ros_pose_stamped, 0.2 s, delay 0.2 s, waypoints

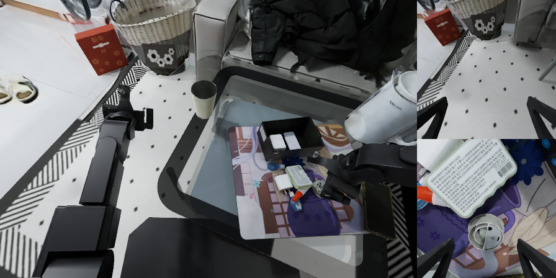R 378 -335 46, 0 1 -100, 85 -52 -1, 78. L 611 279 72, 83 11 -54, 3 -99 -15, 99. Base. Camera 216 23 581, 50 0 -87, 2 -100 2
right_pose: {position: {x: 0.3780, y: -0.3350, z: 0.0457}, orientation: {x: -0.871, y: -0.490, z: -0.001, w: 0.005}}
right_gripper: {position: 0.0776}
left_pose: {position: {x: 0.6107, y: 0.2790, z: 0.0718}, orientation: {x: -0.877, y: 0.023, z: -0.474, w: 0.073}}
left_gripper: {position: 0.0993}
base: {forward: 0.0000, left: 0.0000, turn_left: 0.000}

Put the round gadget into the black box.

right_pose: {position: {x: 0.3776, y: -0.3365, z: 0.0446}, orientation: {x: -0.873, y: -0.488, z: -0.005, w: 0.008}}
right_gripper: {position: 0.0783}
